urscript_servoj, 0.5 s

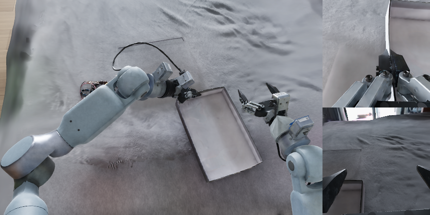R joints -76 47 50 120 46 -35 -10, 542 -340 156, 93 24 -27, 25 -97 0, 101. L joints 4 -71 33 -76 -46 41 31, 568 -183 50, 17 -80 -58, -94 -30 14, 3. Camera 150 -2 850, 41 -4 -91, -2 -100 4
servoj([-1.3246, 0.8205, 0.8798, 2.0860, 0.7973, -0.6169, -0.1722]) # right
rq_move(0) # right
servoj([0.0673, -1.2314, 0.5768, -1.3247, -0.8098, 0.7159, 0.5442]) # left
rq_move(249) # left

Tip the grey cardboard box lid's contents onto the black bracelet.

servoj([0.0441, -1.2417, 0.6887, -1.2881, -0.8920, 0.6257, 0.4866]) # left
rq_move(255) # left
